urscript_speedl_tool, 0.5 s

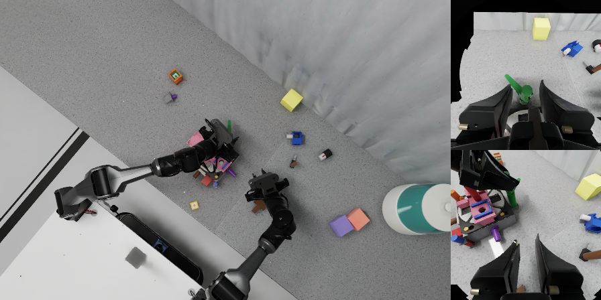R 126 1416 149, -28 65 71, 93 -1 37, 23. L 23 1404 278, 54 68 50, 69 -1 -73, 44. Camera 1503, 1 99 16, 100 -1 0

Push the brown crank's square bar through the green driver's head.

speedl(in_tool([0.021, -0.041, -0.062, -0.05, -0.04, 0.09]), a=5) # right
rq_move(171) # right
speedl(in_tool([0.013, -0.026, -0.060, 0.01, -0.06, 0.03]), a=5) # left
rq_move(140) # left
